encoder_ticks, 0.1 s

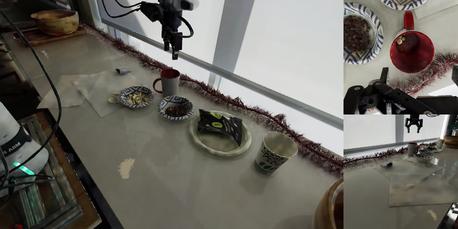R joints -1 12 -4 -111 1 122 17, 601 -41 192, -1 0 -100, 35 94 0, 88. Camera 140 -544 480, 51 54 -67, 74 -67 2
2041,2179,2005,785,2056,3441,2241,88

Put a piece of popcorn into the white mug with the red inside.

done
